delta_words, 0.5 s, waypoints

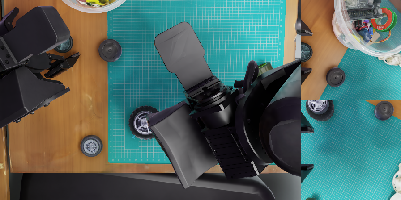R 90 651 -83, -2 100 2, 87 1 49, 52. L -131 693 16, 43 87 24, 49 0 -87, 55. Camera 712, 2 99 -12, 100 -2 0

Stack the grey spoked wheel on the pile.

R right 68 away 35 tipnear 5 tipright 3 open 1 L down 3 near 2 tipaway 0 close 33
